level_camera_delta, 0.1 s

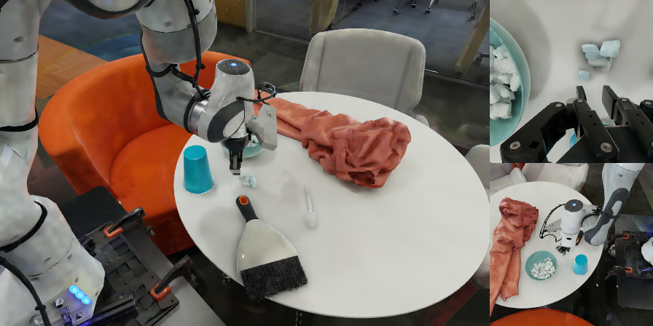R -27 650 700, 0 99 17, -4 17 -98, 26. Camera 701, 0 67 74, 100 1 0

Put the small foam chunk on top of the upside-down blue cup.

R508520509501501500501
